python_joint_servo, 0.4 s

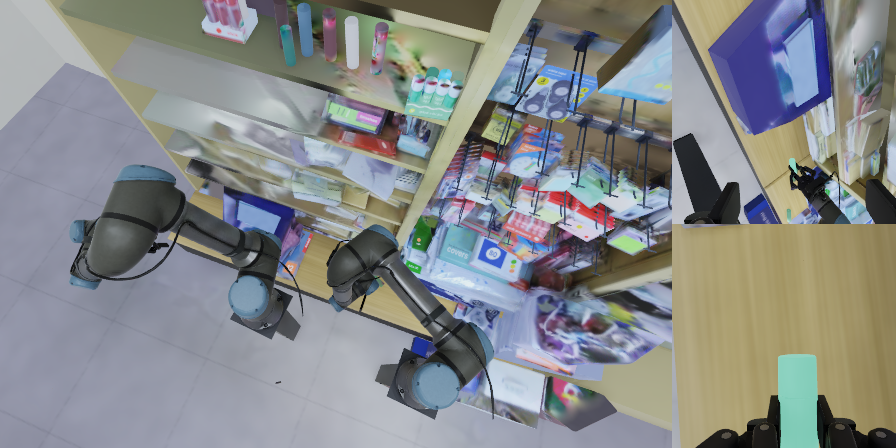R joints -28 -184 -90 16 94 -27, 356 145 112, 4 24 -97, 100 -2 4, 27. L joints 16 -119 -109 -77 71 37, 100 740 586, 48 -42 -77, 81 -12 57, 88. Camera -68 -25 1875, 34 15 -93, 41 -91 0
right.servo_j([-0.482, -3.207, -1.577, 0.276, 1.642, -0.466])
right.gripper.move(0.027)
left.servo_j([0.283, -2.081, -1.903, -1.347, 1.247, 0.652])
left.gripper.move(0.088)

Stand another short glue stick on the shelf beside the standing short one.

right.servo_j([-0.478, -3.166, -1.637, 0.344, 1.629, -0.447])
right.gripper.move(0.000)
